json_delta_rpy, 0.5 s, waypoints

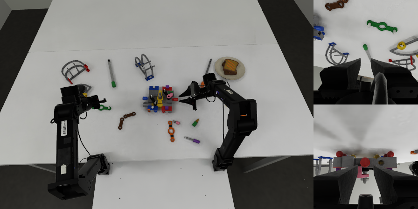R 343 -123 46, 7 87 -49, -100 7 -1, 29. L 271 305 173, 64 -14 -76, -2 98 -19, 21. Camera -170 9 908, 49 0 -87, -3 -100 -2

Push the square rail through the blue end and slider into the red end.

{"right": {"rotation": {"roll": -0.1, "pitch": 0.1, "yaw": 0.0}, "grip": 0.34}, "left": {"position": {"x": 130.0, "y": 2.6, "z": -18.8}, "rotation": {"roll": 2.4, "pitch": 11.8, "yaw": 6.2}}}
